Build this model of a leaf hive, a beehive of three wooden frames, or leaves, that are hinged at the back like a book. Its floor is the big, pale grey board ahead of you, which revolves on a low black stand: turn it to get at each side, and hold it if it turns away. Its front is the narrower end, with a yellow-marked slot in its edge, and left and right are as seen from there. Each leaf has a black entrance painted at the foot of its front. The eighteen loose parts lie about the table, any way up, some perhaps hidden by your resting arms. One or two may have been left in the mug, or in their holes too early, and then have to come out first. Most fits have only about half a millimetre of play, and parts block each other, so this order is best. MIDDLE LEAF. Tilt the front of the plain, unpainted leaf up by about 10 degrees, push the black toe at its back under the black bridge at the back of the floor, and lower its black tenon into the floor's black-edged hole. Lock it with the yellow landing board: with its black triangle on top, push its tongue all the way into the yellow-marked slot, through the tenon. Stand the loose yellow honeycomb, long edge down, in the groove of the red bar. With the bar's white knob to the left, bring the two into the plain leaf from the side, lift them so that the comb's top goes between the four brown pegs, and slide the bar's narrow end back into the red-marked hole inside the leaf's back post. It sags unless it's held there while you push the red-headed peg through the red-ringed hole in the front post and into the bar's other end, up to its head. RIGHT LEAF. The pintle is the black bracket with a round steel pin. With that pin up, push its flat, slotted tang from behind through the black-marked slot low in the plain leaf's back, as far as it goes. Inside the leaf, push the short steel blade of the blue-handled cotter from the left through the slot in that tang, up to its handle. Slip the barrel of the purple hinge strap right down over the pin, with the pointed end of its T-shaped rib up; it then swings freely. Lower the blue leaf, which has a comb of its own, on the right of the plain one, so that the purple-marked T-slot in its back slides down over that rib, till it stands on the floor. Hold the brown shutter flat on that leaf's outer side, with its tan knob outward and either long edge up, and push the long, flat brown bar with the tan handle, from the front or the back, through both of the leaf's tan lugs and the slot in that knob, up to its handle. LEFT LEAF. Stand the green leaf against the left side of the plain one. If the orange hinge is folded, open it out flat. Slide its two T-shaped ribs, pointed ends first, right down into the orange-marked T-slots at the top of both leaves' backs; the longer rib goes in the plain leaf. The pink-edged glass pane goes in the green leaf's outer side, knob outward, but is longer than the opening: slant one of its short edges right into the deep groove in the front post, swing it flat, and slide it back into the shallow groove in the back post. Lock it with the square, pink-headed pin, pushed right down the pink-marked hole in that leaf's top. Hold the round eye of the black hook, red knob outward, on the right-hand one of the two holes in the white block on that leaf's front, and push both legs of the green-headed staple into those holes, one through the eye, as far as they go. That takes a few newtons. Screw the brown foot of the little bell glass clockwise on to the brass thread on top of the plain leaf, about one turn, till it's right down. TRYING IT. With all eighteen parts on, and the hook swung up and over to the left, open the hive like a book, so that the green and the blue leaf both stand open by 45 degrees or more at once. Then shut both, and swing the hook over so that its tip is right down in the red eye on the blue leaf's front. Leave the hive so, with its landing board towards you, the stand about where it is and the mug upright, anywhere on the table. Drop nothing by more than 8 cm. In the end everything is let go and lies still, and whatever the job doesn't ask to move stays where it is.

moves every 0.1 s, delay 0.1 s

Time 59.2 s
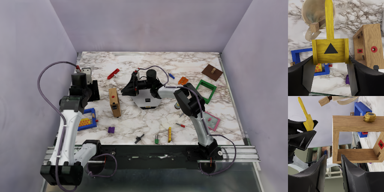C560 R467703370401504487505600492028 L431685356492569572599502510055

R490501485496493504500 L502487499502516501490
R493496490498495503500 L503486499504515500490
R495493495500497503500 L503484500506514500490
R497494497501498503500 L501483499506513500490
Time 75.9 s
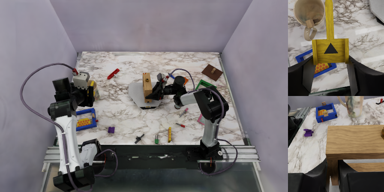C560 R504707368401500490490517598012 L431681350512567574599501483055

R500504508503504500490
R500505507504504500490
R500506507505504500490
R500506506506505500490
R500507506507505500490
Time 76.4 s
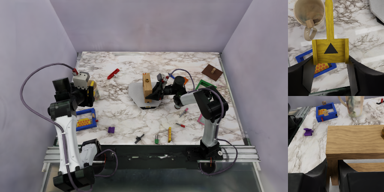C560 R504707367401500489489516598012 L431681350512567574599501483055

R500508505507505501490
R500509505508505501490
R500510504508505501490
R501510504508506501490
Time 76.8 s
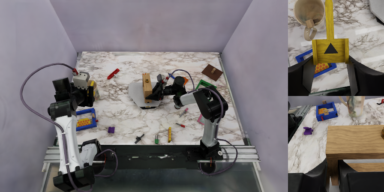C560 R504708367401500488488514598012 L431681350512567574599501483055

R500511504509506501490
R500512503509506501490
R500514503509506500490
R500515503510506500490
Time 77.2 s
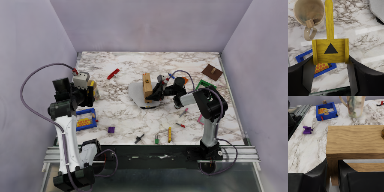C560 R504708367401499488488511599012 L431681350512567574599501483055

R500517503510506500490
R500518503511506500490
R500520502511506500490
R501520503510506499490
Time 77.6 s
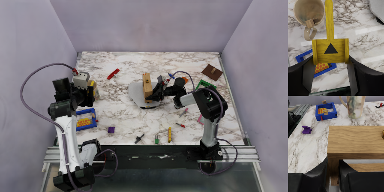C560 R504708367401498488488507599013 L431681350512567574599501483055

R501520503508507499490
R501520503507507499490
R501520503506507499490
R501520503506506499490
